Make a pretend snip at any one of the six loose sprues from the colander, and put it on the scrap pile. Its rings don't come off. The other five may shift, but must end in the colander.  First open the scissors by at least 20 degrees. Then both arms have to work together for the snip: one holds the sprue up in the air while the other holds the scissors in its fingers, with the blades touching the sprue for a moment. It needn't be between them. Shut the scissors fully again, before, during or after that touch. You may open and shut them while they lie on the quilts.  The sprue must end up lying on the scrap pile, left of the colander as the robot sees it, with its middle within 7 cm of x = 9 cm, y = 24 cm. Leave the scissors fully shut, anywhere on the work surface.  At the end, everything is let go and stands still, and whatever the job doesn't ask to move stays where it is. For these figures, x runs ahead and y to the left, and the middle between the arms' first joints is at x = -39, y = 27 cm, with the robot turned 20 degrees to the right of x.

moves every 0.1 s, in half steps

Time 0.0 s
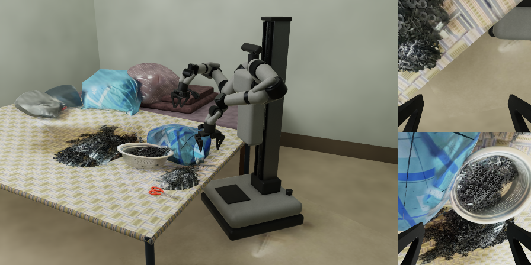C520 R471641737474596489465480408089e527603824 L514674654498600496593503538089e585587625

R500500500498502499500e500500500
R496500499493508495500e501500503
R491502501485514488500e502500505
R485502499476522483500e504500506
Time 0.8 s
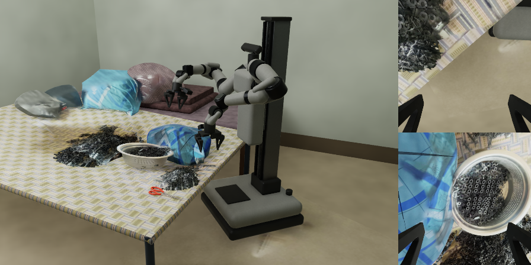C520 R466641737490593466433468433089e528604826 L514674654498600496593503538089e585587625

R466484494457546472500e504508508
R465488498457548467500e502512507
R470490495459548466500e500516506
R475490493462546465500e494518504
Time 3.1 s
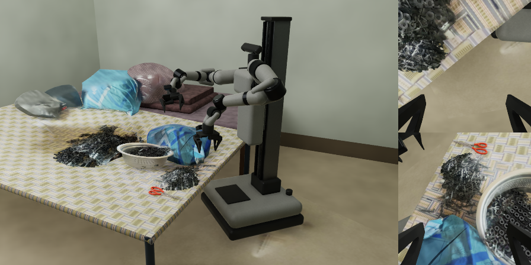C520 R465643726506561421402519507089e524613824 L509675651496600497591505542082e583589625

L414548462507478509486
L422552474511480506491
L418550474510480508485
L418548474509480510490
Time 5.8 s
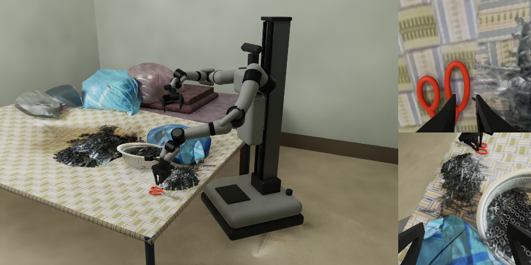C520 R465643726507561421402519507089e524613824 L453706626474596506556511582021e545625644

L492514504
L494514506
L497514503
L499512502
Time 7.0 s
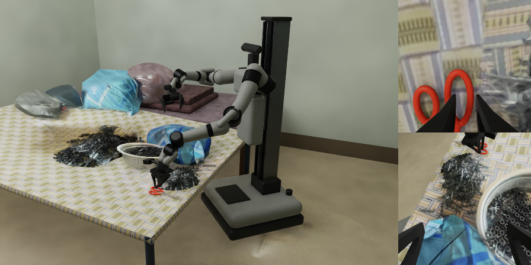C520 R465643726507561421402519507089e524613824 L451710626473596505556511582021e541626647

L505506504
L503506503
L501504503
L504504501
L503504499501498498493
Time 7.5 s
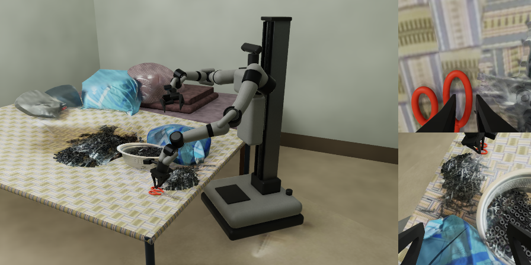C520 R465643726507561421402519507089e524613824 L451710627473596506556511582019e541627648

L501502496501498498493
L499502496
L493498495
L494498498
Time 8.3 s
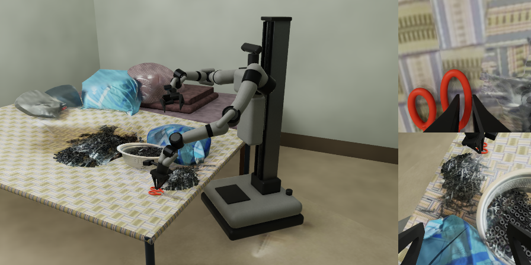C520 R465643726507561421402519507089e524613824 L451712626474596506555510583013e540626649

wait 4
L500502500
L500504500
L501504498
L500506500
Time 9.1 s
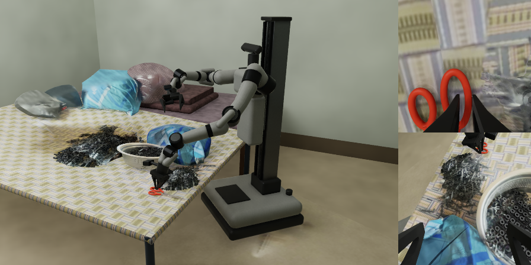C520 R465643726507561421402519507089e524613824 L451712626474596506555510583013e540626649

L499506502
L501506503
L499506502
L500508500
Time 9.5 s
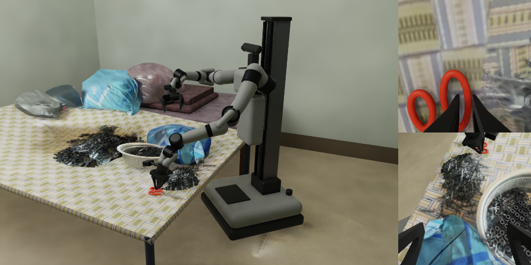C520 R465643726507561421402519507089e524613824 L451712626474596506555510583013e539626649

L502508501
L501508503
L501508503
L500500500
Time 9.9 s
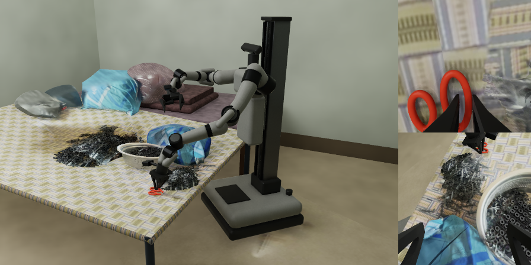C520 R465643726507561421402519507089e524613824 L451712626474596506555510583013e539626650

hold
hold
hold
L501504503500500500494
L502504501500500500494
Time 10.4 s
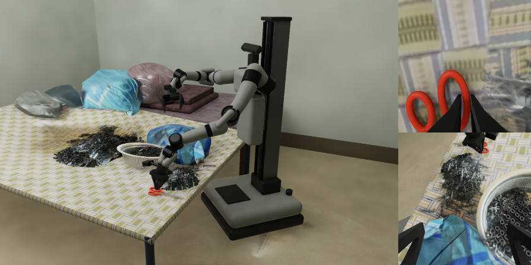C520 R465643726507561421402519507089e524613824 L451712626474596506555510583009e539626650

hold
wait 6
R502504490501500496500 L500494500500500500492
R503508480505500493500 L502488501500500500492
R498504476506502496494 L502482501500498500492
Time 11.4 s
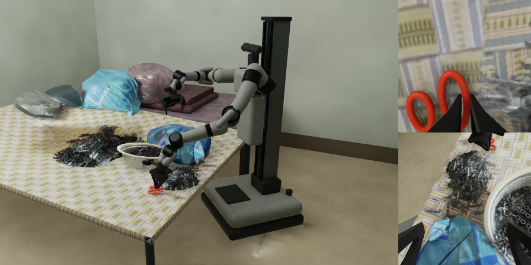C520 R467645723511562423403524506088e521611823 L450711627474596506556510582009e540626649

R489498479504504499494 L504480495
R491500478503502497493 L510470495500502500492
R493506478505502498500 L515458499499506502492
R491504478505504498495 L522454497497508501492
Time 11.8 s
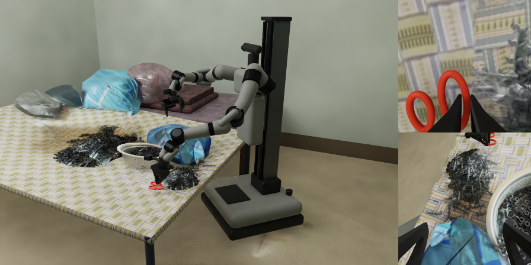C520 R467646718512565425404527508079e517613819 L452705628473596507559511580009e545625643

R494504476503504497500e478504477 L527458497496508501492
R494506476503502497494e478502477 L529460498495510502492
R493506478506502496500 L525458501495510502492
R491506478506502496494 L531456509492514504492
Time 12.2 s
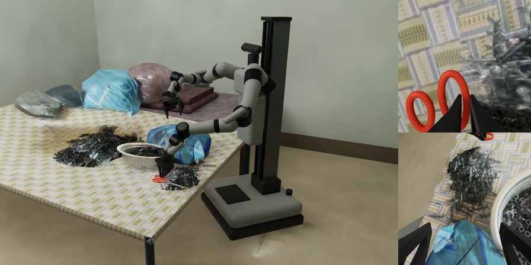C520 R468648713514566427406531510072e513614814 L458698631472596506566515574009e553622636

R494506475504502495500 L537454520490520503492
R496508475504504495494 L527460518489526507492
R496510475504504495500 L517472506487530508492
R496510475504502495494 L515476505487532508492
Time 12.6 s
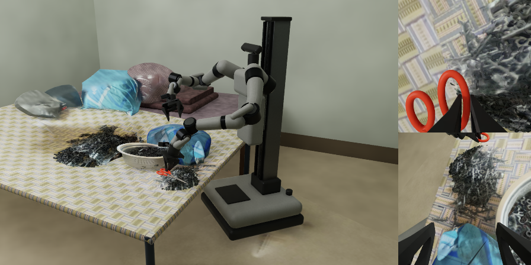C520 R469650708517568428407536512065e509618808 L463693637469595506579522557009e561617631

R496510477506502496500e482502474 L516476510485534507492
R496510477506502496495e482500474 L514470516484534509492
R496508475504502495500 L517470519486534510492
R499508474504502495494 L518472521486534510492
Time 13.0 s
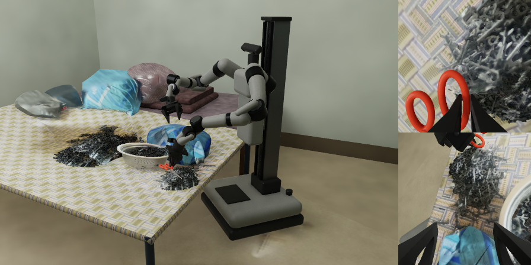C520 R468652703518570431409538514058e506619803 L468689643466594507589530533009e567612628

R501510475505502493500 L517472519484534509493
R501510475505502493494 L516472521484534509492
R501508475505502493500 L513470522486534510493
R503508474505502493494e484490473 L515472523486534510493
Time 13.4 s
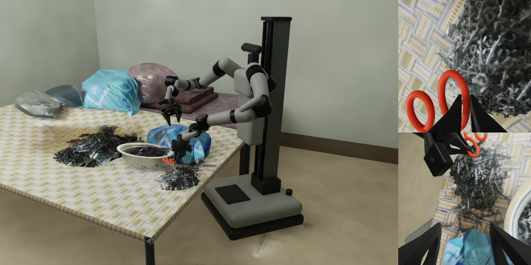C520 R469654698521571433411542517051e503621797 L472686650463592508593537507009e571607626

R501510473505502493500e484484475 L517472523484534509493
R497506473502502494494 L517472523484534509493
R497506473502502494500 L515470523486534510493
R505512474505502491495 L513472522485534512493
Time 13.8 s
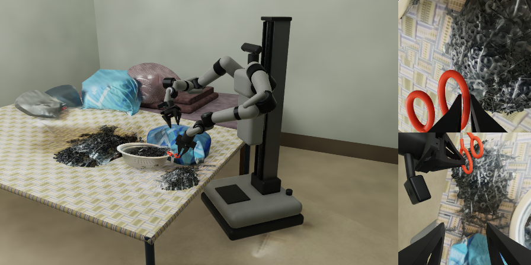C520 R469655693523572435413545519044e500619791 L477682657460591510589542480009e575602625

R505512474505502491500e487486472 L515474523485534512493
R503510474505502493494e486478474 L516474525486534510493
R496504475504502495500 L515472524486534510493
R495502483 L505478510489518507493
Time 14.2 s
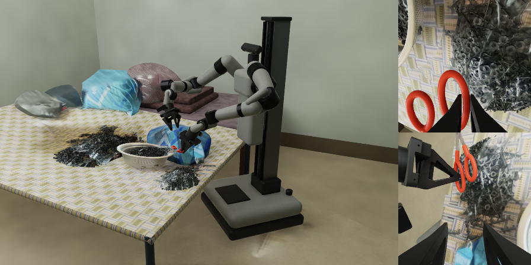C520 R470657688526573437415549521038e498617786 L481679663457589513579544457009e578598625

R503506486501500496500 L505482508492516505493
R500510487504502495500e493482485 L507482511489520507493
R501510485504502495500e491476484 L508482513489522507492
R495500490 L500484506494512504493
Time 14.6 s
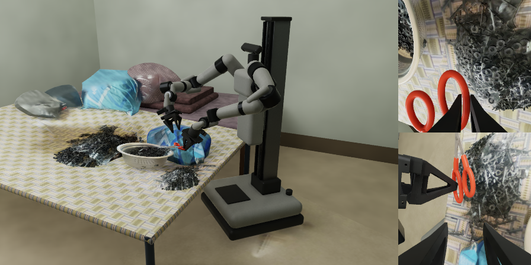C520 R472659686529574439417551522038e497615783 L483677667456589514571544445009e579596625

R493500491500502500493 L499486502494508504493
R496504492501502498493 L501486503494510504493
R499506491e495484492 L502486507494512504493
R500506494501500496500e495480492 L499486504494510504493
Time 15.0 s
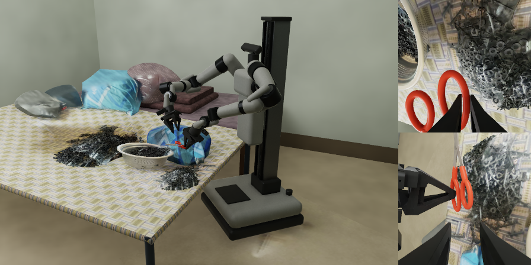C520 R472659684530573439417552522031e496614781 L484676668456589515566543439009e579595625

R493502495 L501488504494510504493
R493500495 L501488504494510504493
R501502492501502498500 L501488503494508504493
R497504497 L496488499497504503493
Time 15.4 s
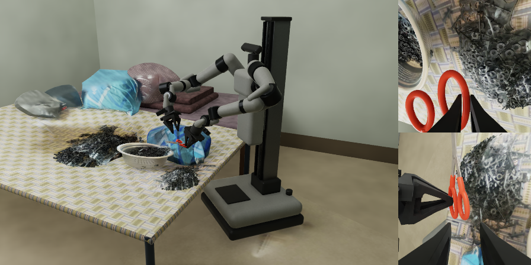C520 R472659683530573439418552523031e496613780 L486675670456588516562543434009e580594625

R497504501e499488497 L495490496
R497504503e498488499 L494492494
R495500502 L494494494
R492502505 L494494494
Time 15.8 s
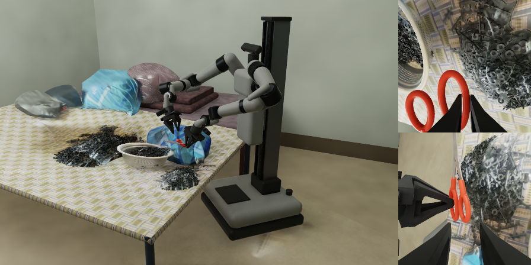C520 R472659682530574439418552523031e495612780 L486675670456588516562543434009e580594625

R494504504 L494492494
R497502503 L495494496
L497496497
L497498497
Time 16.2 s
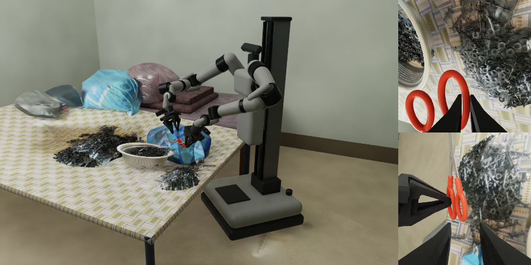C520 R471660683529574439418552524031e495611780 L485675670456588516561543434009e580594625

L497498497
hold
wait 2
R510516491506494502500
R515528482509490503500
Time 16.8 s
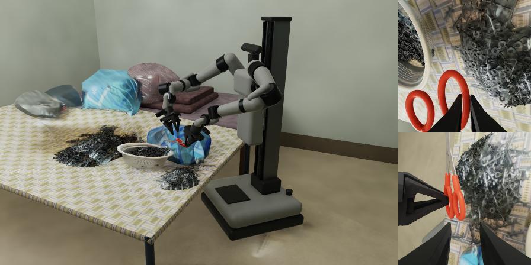C520 R471662683530575441418551524031e495611779 L485674670455588516561543434009e580594625

R517524476507490505500
R517514476503492503500
R511514483503496503500
R510516484503496503500e498492482
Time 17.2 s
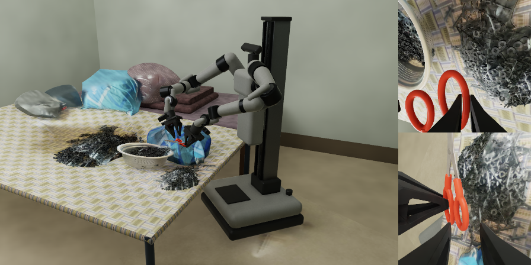C520 R474666679531577445416550522031e495612775 L485674670455588516561543434009e580594625

R507514488e497490484
R502506488
R504504484
R508508484
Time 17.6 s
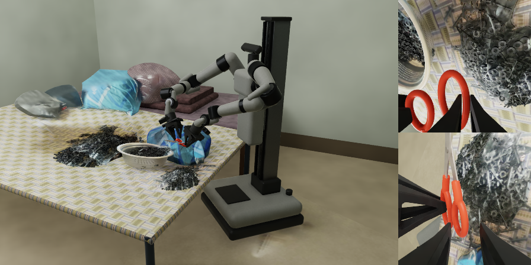C520 R475667678531578445415549521031e495611773 L485674670455588516561543434009e580594625

R507512486
R506512489
R505508493502498501477
R501504496501498503477
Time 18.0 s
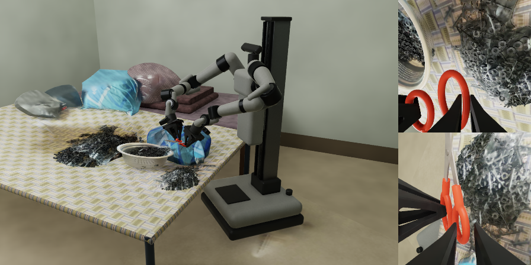C520 R475669677531578446416549521014e495612772 L485674670455588516561543434009e580594625

R501502496501500503489
R503502497
R501500496
hold
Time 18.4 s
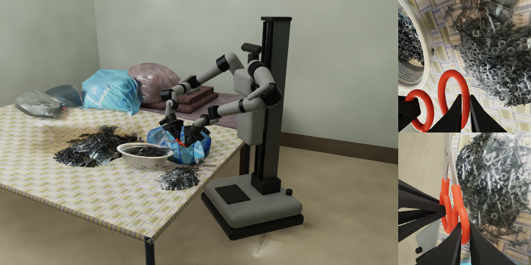C520 R475669676531578446415548522009e495612772 L485674670455588516561543434009e580594625

hold
hold
hold
hold
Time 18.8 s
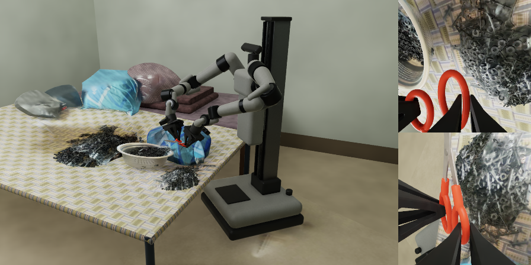C520 R475669676530578446415548522009e495612771 L485674670455588515561543434009e580593625

hold
R497498501504492499500 L503502497496506501493
R492494504510484502500 L505502493494510500493
R489490502512482502500 L503500491492512499493
R487488500512482502500 L500496489491512501493
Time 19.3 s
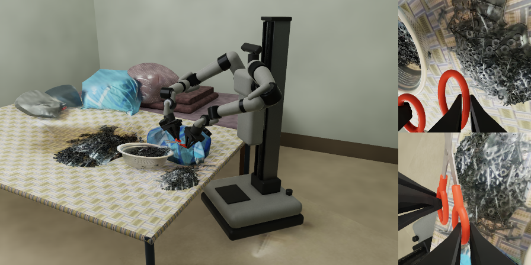C520 R474669677535582454413546516009e494607767 L486675668457589515558539428009e580593625

R492492497506490502500 L498496493496508501493
R492492499506492502500 L498496493496506501493
R489492500508488501500e502460471 L500498494494508500493
R490492498508488503500 L498498493493508502493
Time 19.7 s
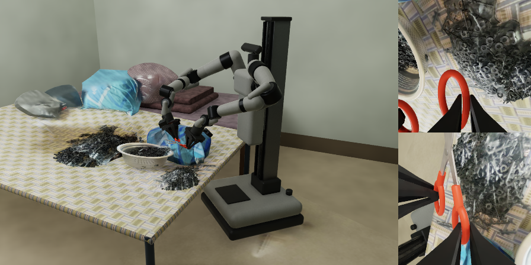C520 R473668677538584462412545512009e494601762 L487675667459590514554536424009e580592625

R490490498508488503500 L496494492493508502493
R490490498508486501500 L500498494494510500493
R490492498508488503500 L498496493496508501493
R492492497501494503500 L495494496
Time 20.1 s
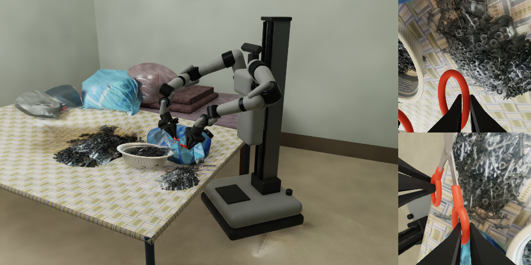C520 R471667677540586469410544508009e494596757 L488675666460591513551533421009e580592625

R496496499 L494496500
L496498501
L495498502
L495498502
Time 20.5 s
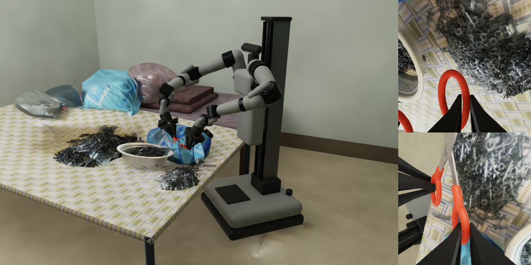C520 R471666677539587469410543507009e494595756 L487675665460591512551533420009e580592625

L497498503
hold
hold
hold
R506504500494508498500 L498498506504496501493
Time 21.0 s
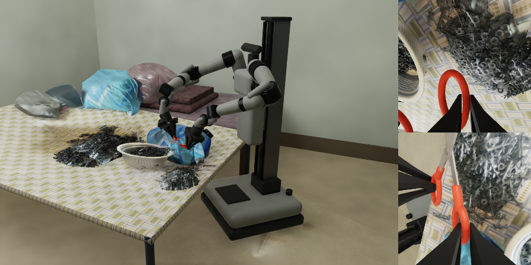C520 R471666677539586468410543507009e494596757 L487675665459590513550534420009e579592625

R513508500490518498500 L497498509508490503493
R517512500487522495500 L497500514510486502493
R520516503488520493500 L503502516511486500493
R514512503493512495500 L507504511507490498493
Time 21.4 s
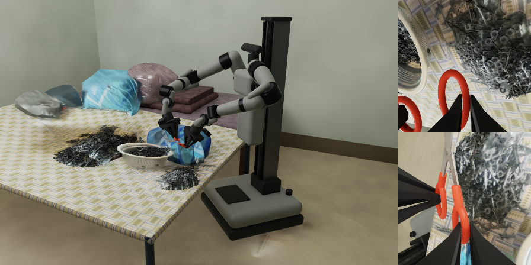C520 R473667676535582455412545515009e494604765 L485674667456589513555539426009e580592625

R514510503495510496500 L507504511507492498493
R511508500492514497500 L503502510509490499493
R515510501492512497500 L502502511509490499493
R515510501492512497500e505522527 L503502510507490498493
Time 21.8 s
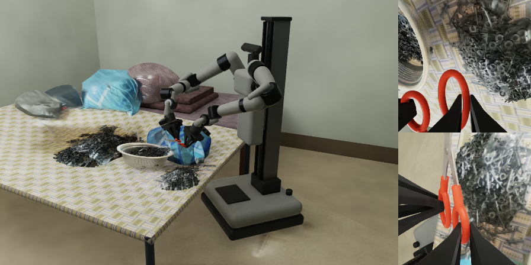C520 R474668676532579448414547520009e494609770 L485674668455588514559542431009e580593625

R513508500491514497500 L503502510509490499493
R513508500492514497500 L503504510509490499493
R510508502497508497500 L504504508504492499493
R510506502 L503502503
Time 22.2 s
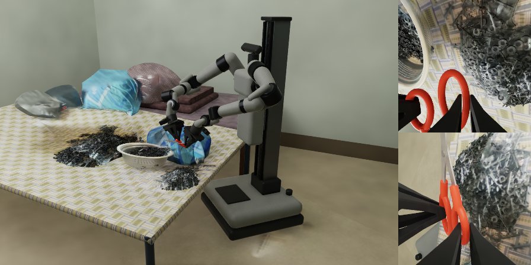C520 R475669676528577443416548524009e495612773 L485675669454588515562544435009e580594625

R506502500 L501498503
R506502500 L503498503
R506502500 L501498503
R506502500
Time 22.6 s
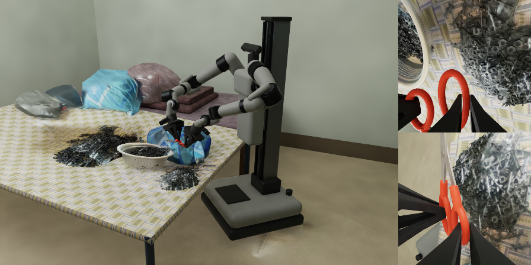C520 R475669676528577442416549524009e495612774 L485675669454588515563544436009e580594625

R506504502
R506502502
R504502501
R504502501
R504502501
R504502501500500500514
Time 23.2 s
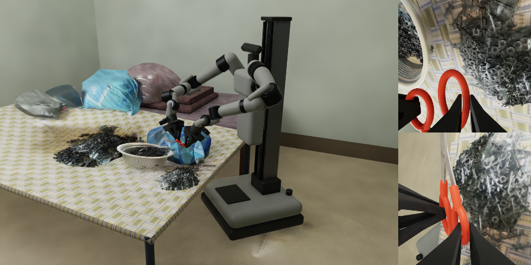C520 R475669676528577442416549524011e495613774 L485674669454588515563544436009e580594625

R504502501500500500514
R502502501500500500509
hold
hold
hold
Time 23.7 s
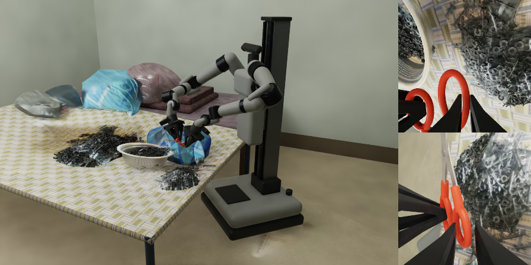C520 R476670676528576442416549524020e495613774 L485674670454587515563544436009e580594625

R492480516500500500514
R484460532500498500514
R463460548503504503516 L503502497
R447464553505510510510 L503502497
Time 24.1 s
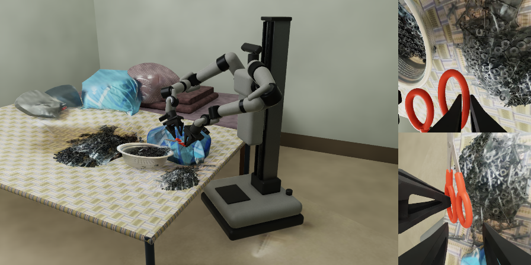C520 R474665682530576443417550524038e495609778 L484674670453587515562545436009e580594625

R438484571512516513511 L514510490496514494493
R423498589519522518507 L526518486491526488493
R413504600520526520509 L526520480487528489493
R415502599518526521507 L525518479486530491493
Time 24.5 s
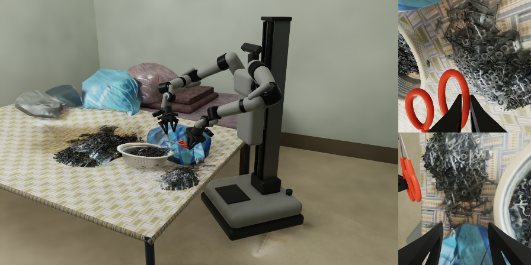C520 R462666699515585450417538541049e497604786 L490677669463591518553537424009e580593625

R417506595518526521510 L524518481487532489493
R417506593520526522507 L523518483487530489493
R423520583518526519507 L523516485487530489493
R428532576517526519500e507510515 L525518484487532489493
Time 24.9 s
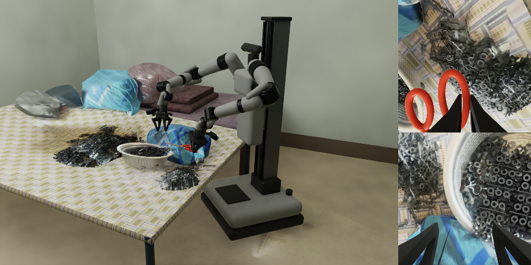C520 R449669715496592460421522558058e499603792 L496681665475595518537526411009e577593625

R441548564517524517500 L521518482486530491493
R449560558518524515500 L520516486488528491493
R455554548516520514500 L513510492494518494493
R467548533512516513500 L502504494496508499493
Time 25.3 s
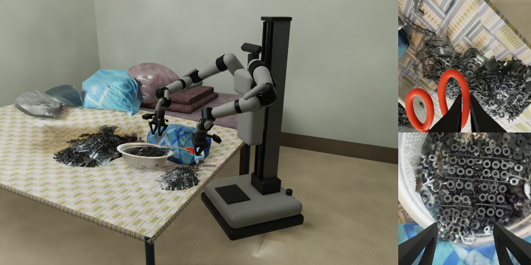C520 R440680725483594471430509571059e499607792 L499683663483597516524519405008e575593626

R473536522509512512500 L499502496
R475530521509510510500
R477518517507508509500e497494490
R481510510504504506500e497486490
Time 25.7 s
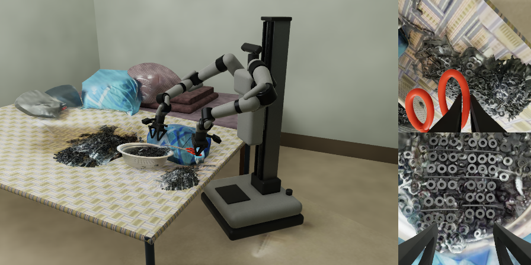C520 R439688729478595478433502574059e499610791 L499684663483597515523519405008e575593626

R483496505
R479484499500502506500
R485490499
R487490500
